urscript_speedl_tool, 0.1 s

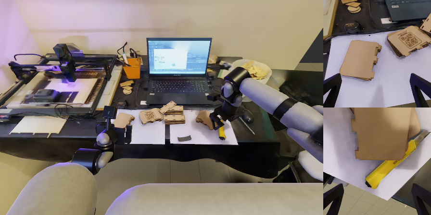R 269 558 440, -1 100 -1, 86 1 51, 89. L -172 525 403, 15 50 86, 99 0 -17, 89. Base. Camera 624, 0 72 70, 100 0 0

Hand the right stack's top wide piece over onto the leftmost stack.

speedl(in_tool([0.000, 0.000, 0.000, 0.00, 0.00, 0.00]), a=5) # right
rq_move(2) # right
speedl(in_tool([0.000, 0.000, 0.000, 0.00, 0.00, 0.00]), a=5) # left
rq_move(3) # left
set_base([0.049, 0.008, 0.00])
